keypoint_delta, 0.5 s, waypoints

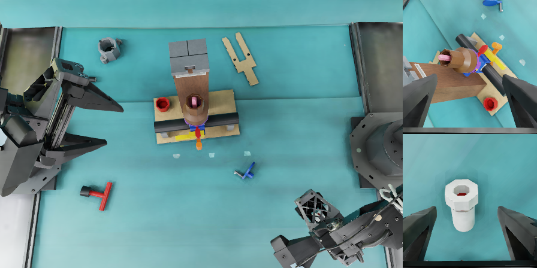R 252 725 -9, 14 98 10, -58 -1 82, 55. L -153 442 134, 72 69 0, -51 53 -67, 59. Camera 784, -2 96 26, 100 2 0

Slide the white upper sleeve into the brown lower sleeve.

R500500497500500502503501494 L414501514586379459523432516
